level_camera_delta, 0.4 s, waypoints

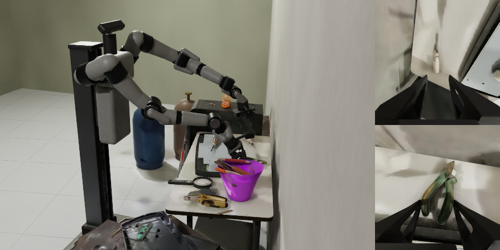R 263 815 1761, 60 80 2, 3 1 -100, 69. L 299 731 1998, 21 98 3, -96 21 -17, 46. Camera 833, 0 34 94, 100 0 0

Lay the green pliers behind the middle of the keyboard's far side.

R502498502500499499515 L500500501499500501501
